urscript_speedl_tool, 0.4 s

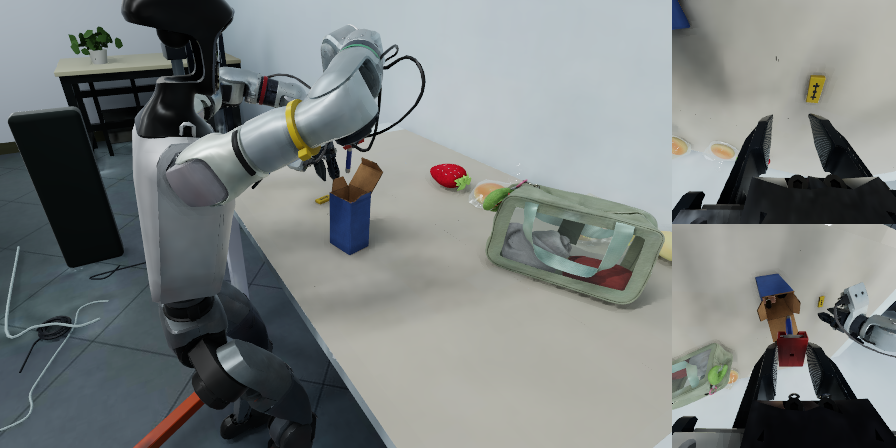R 22 231 707, 7 91 41, -59 -30 75, 29. L -16 405 926, 27 96 8, -69 13 71, 39. Camera 483, 0 50 86, 100 0 0

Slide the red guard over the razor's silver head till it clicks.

speedl(in_tool([0.027, 0.021, 0.012, 0.28, -0.15, -0.22]), a=5) # right
rq_move(255) # right
speedl(in_tool([0.006, 0.029, 0.009, -0.13, 0.04, 0.06]), a=5) # left
rq_move(133) # left
